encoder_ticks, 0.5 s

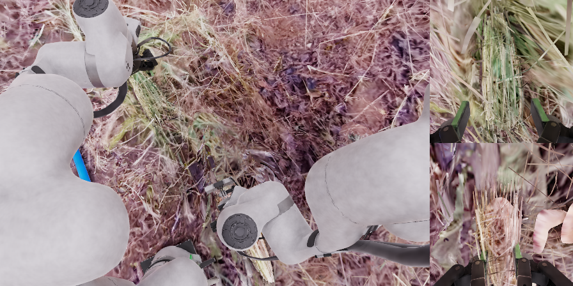R joints 40 9 36 -155 -22 160 97, 77 75 35, 3 -2 -100, 1 -100 2, 35. L joints 11 21 -26 -117 13 135 -29, 575 169 126, 0 0 -100, 14 -99 0, 84. Camera 143 103 933, 18 -8 -98, -41 -91 0
2498,2151,2456,282,1802,3872,3152,35,2177,2289,1753,717,2198,3585,1721,84

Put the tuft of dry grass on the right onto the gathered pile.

2511,2174,2444,289,1798,3897,3162,71,2177,2289,1753,717,2197,3585,1721,84
